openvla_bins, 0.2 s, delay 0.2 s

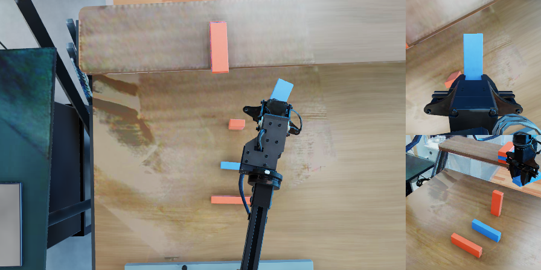R 120 -29 686, 14 -11 98, 91 41 -9, 29. Camera 845, -4 -5 -100

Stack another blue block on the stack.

108 111 114 132 125 102 82
